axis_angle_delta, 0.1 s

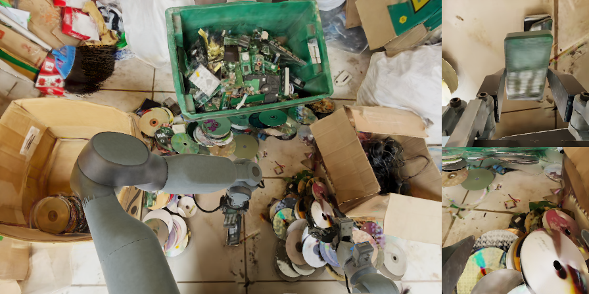R 298 -223 211, 79 10 -60, 14 -99 2, 101. L 305 66 144, -18 -1 -98, -18 -98 4, 40. Camera 148 196 1158, 37 -9 -92, -4 -100 9

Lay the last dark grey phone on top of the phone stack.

left position: -1.7 -1.2 -2.9; rotation: 0.49 0.87 0.05 5.3; gripper: 0.0
